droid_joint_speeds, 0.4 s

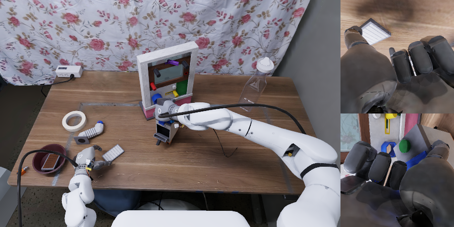R joints 6 -44 -74 -115 -68 18 42, 562 9 179, 58 -30 -76, -47 -88 -1, 70, tips -49 -129 235, -47 -216 236, -13 -144 135, 8 -147 132, 29 -154 129. L joints 90 7 -8 -127 62 21 -20, 417 308 32, 25 -24 -94, 71 71 1, 69, tips -68 127 226, -69 210 226, -25 147 126, -5 153 128, 13 161 121. Camera -9 17 968, 59 -1 -81, 1 -100 2

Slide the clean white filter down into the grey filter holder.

[0.00, 0.00, 0.00, 0.00, 0.00, 0.00, 0.00, 0.71, 0.000, 0.000, 0.000, 0.000, 0.000, 0.000, 0.000, 0.000, 0.000, 0.000, 0.000, 0.000, 0.000, 0.000, 0.000, -0.03, -0.01, 0.03, 0.10, 0.00, -0.02, 0.07, 0.25, 0.000, 0.000, 0.000, 0.000, 0.000, 0.000, 0.000, 0.000, 0.000, 0.000, 0.000, 0.000, 0.000, 0.000, 0.000]
